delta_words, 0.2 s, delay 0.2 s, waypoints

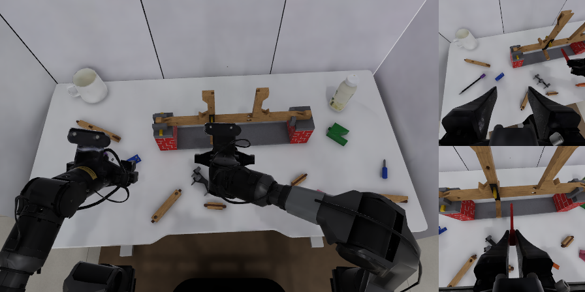R 4 677 316, 2 79 61, 100 0 -3, 10. L -241 587 247, 11 80 59, 98 0 -17, 59. Camera 834, -2 90 44, 100 2 0

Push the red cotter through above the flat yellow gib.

R left 17 up 7 away 1 tipaway 2 ccw 2 close 10 L left 1 tipaway 0 open 1
